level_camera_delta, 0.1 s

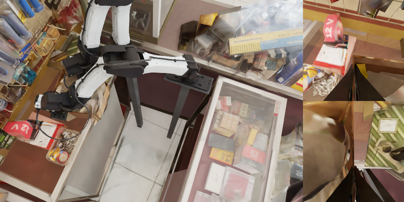R -305 906 496, -32 94 11, 29 -2 96, 3. L -441 915 327, -70 71 7, 7 -3 100, 3. Camera 1049, 0 92 38, 100 0 0

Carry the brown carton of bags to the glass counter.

R495495503501502504497 L496480504499503504497
